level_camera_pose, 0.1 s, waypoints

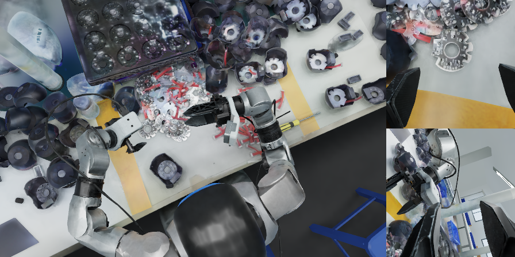R -11 724 151, -97 -4 -26, -5 -94 33, 36. L -165 896 144, 47 84 27, 53 -2 -84, 73. Camera 958, 0 99 17, 100 0 0
R497681288403496474495406533036 L459724286547584527553498416073

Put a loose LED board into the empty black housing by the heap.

R497681288404495474496406533037 L462731289549584523544498410074
